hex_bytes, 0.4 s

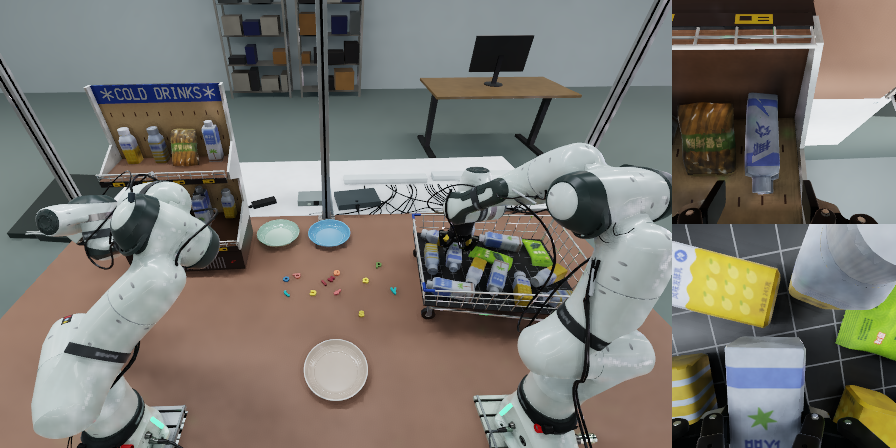R 441 843 904, 0 100 -1, 96 0 -29, 49. L -775 695 962, -8 55 83, -100 -5 -6, 65. Camera 996, 0 61 79, 100 0 0

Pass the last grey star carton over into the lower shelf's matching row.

6C959E364A436F89F2E537163E956A9E586E97144F
